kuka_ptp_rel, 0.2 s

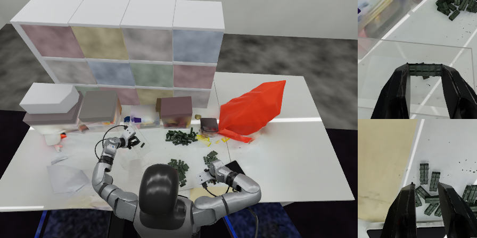R joints -62 -82 79 -27 0 23 57, 205 -206 54, -1 1 -100, 90 43 0, 23. L joints -49 62 -31 28 -36 27 -48, 383 214 95, 54 -53 -65, -69 -72 2, 31. Camera -110 -48 1073, 55 3 -83, 7 -100 1

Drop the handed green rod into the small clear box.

R: PTP_REL {A1 1.63, A2 2.34, A3 1.06, A4 1.14, A5 -1.31, A6 0.80, A7 -1.95}
R: GRIP(24.2)
L: PTP_REL {A1 0.25, A2 -0.13, A3 -0.08, A4 -0.17, A5 0.10, A6 -0.05, A7 0.47}
L: GRIP(0.0)
